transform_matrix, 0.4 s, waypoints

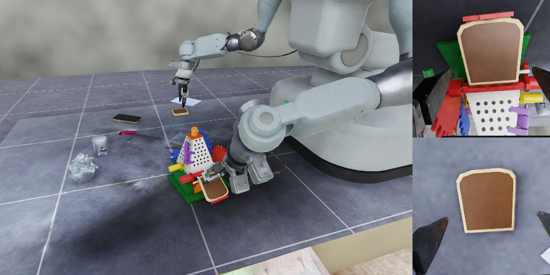R 343 -607 49, 16 -1 -99, -5 -100 0, 96. L 415 169 103, 11 -55 -83, 99 14 3, 86. Camera 642 747 584, -28 -83 -48, -95 31 0
right matrix: 0.986 -0.051 0.160 0.343 -0.050 -0.999 -0.008 -0.607 0.160 0.000 -0.987 0.049; gripper: 0.096
left matrix: -0.099 0.989 0.108 0.415 0.823 0.143 -0.550 0.169 -0.559 0.034 -0.828 0.103; gripper: 0.086

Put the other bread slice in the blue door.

right matrix: 0.983 -0.057 0.174 0.347 -0.058 -0.998 0.001 -0.605 0.174 -0.011 -0.985 0.050
left matrix: 0.288 0.943 0.168 0.412 0.774 -0.126 -0.621 0.189 -0.564 0.309 -0.766 0.134; gripper: 0.101
